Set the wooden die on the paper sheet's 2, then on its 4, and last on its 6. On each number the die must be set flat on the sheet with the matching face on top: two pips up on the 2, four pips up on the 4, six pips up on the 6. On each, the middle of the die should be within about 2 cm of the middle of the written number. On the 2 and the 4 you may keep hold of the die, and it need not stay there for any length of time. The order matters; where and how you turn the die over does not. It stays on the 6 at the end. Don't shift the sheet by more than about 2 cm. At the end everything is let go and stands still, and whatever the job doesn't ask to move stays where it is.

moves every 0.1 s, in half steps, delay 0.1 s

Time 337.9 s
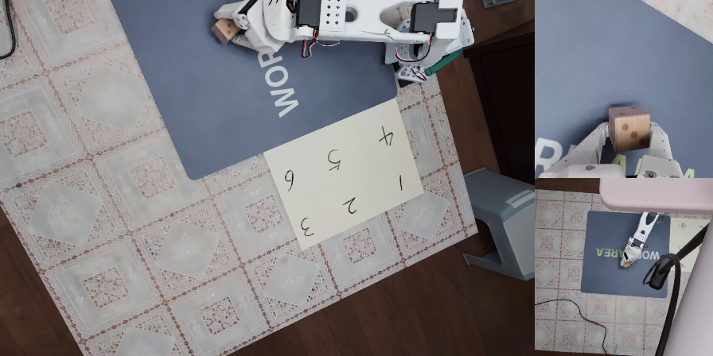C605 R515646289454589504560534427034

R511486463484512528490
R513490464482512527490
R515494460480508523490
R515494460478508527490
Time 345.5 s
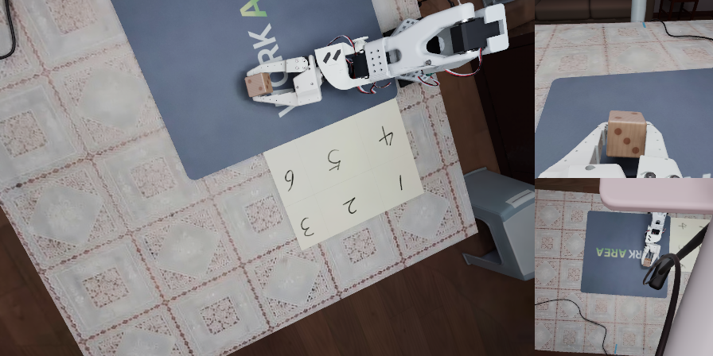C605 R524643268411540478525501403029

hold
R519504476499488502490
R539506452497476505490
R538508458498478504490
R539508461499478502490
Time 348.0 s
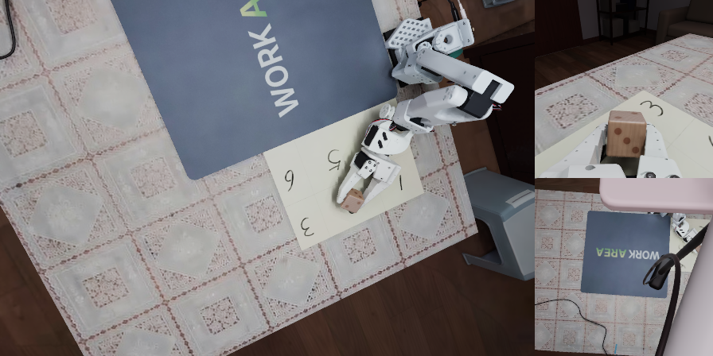C605 R568647220466527410593501464029

R519506476496490500490
R517504479496492500490
R511502487
R504508493498498499490
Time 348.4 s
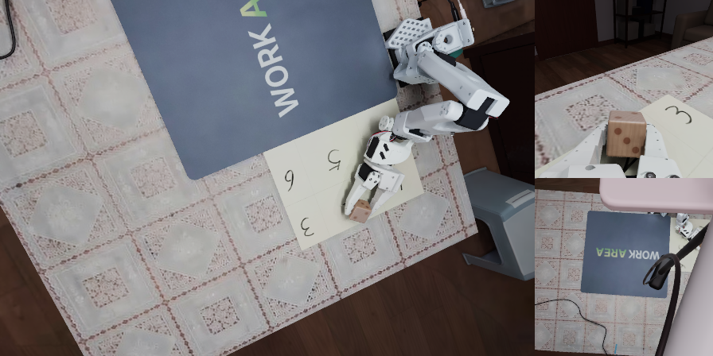C605 R572648215472525407596501472029

R502514496
R502512496497498501490
R502512496
R503512495
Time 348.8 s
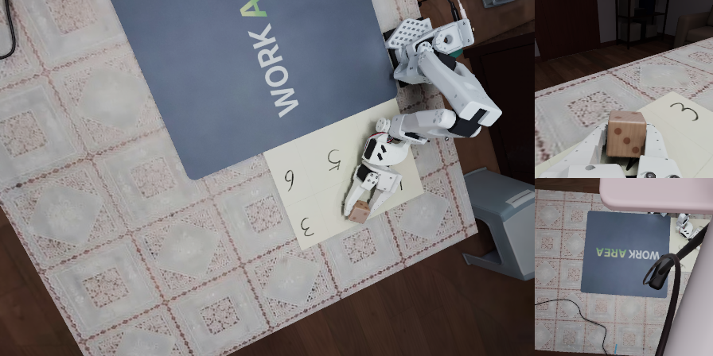C605 R572651214473524407596501473029

R502508496
R503506499500500500527
R502504501503500499527
R500502500501500498520
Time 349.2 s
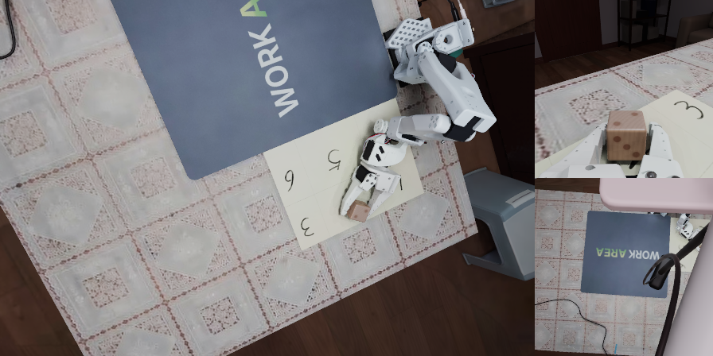C605 R573652214474523406596501474050

R500502500500500500506
hold
hold
hold
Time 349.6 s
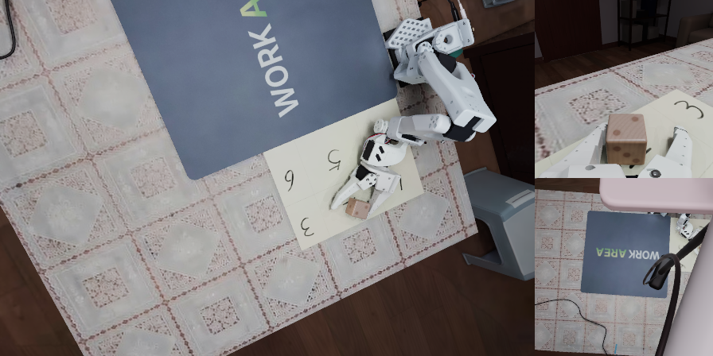C605 R573652214474523406596501474055

hold
R504498500515498496500
R513494500529496492500
R513494504534496490500
R507498508536498491500
R505500509536500491500
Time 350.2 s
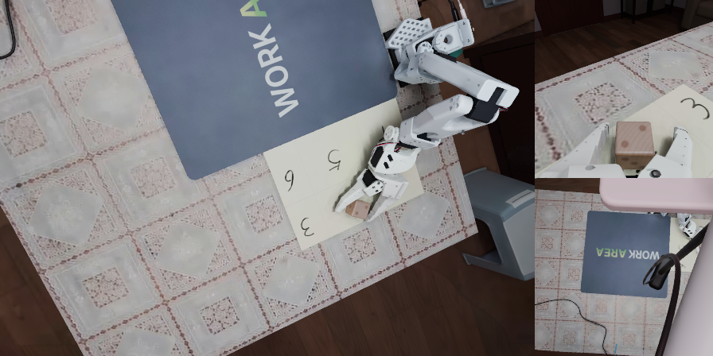C605 R574651213477543412597500475055

R505500509536500491500
R505496504533500492500
R505498504533498492500
R501498503534498494500
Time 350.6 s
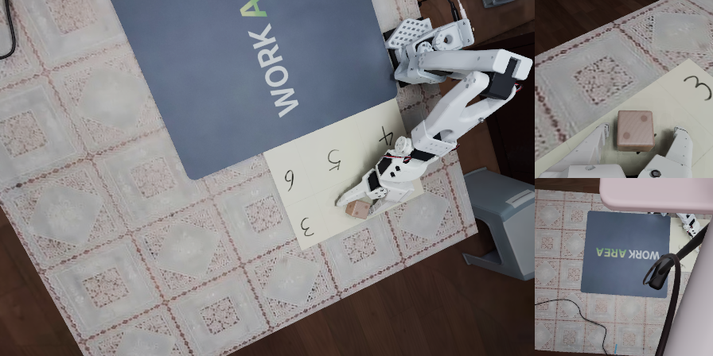C605 R576652216482568429597500475055

R500496500534498494500
R501496498535498492500
R502502501535498492500
R502504501535498492500
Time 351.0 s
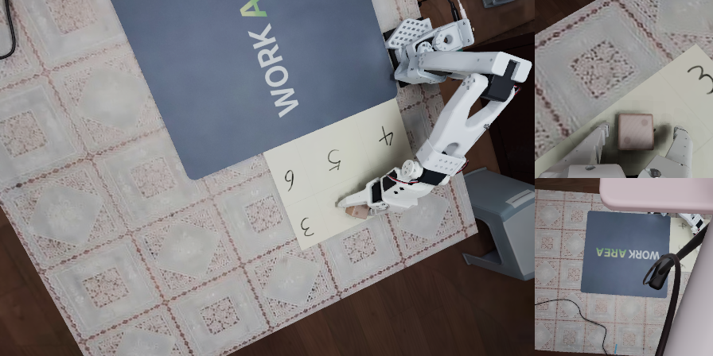C605 R576652216487587452597501475055

R502504501537498493500
R500504500535498492500
R501506503535496492500
R501504503537496493500
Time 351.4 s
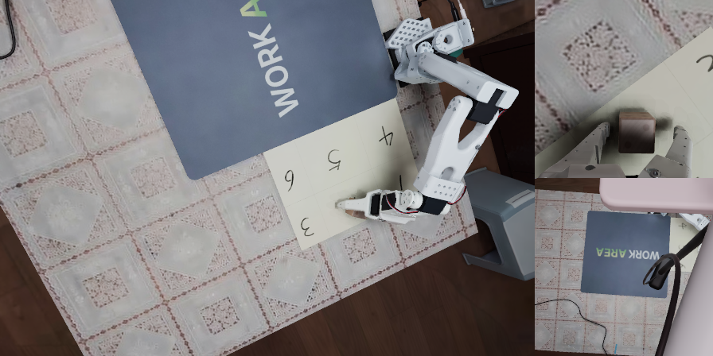C605 R576653217492596475597502476055

R500502500535498492500
R494500499518500495464
R487500500503502499464
R491502505502502501475
